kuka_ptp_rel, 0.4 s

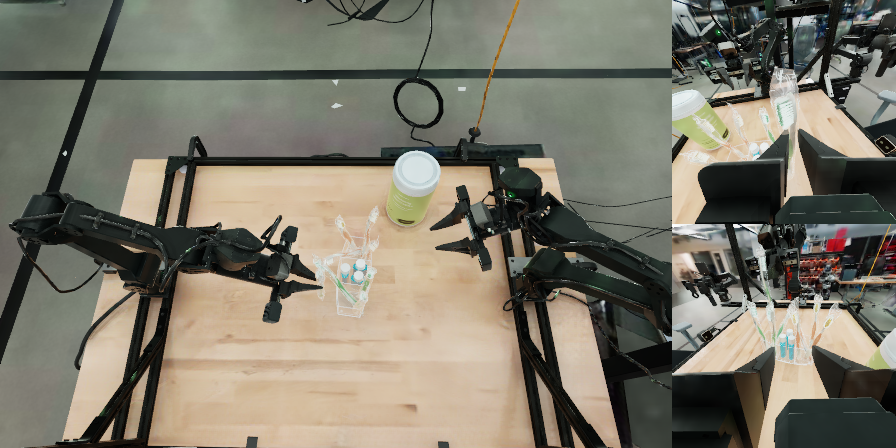R joints -42 39 21 -9 -50 -21, 57 -207 204, -18 94 -30, 98 18 -1, 39. L joints -7 76 50 3 -2 5, -59 45 246, -11 -91 -40, -99 15 -7, 9. Camera -294 -10 1035, 42 2 -91, 2 -100 -2

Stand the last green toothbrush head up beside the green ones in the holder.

R: GRIP(39.3)
L: PTP_REL {A1 -1.33, A2 12.43, A3 -8.05, A4 26.89, A5 -2.31, A6 0.48}
L: GRIP(0.0)
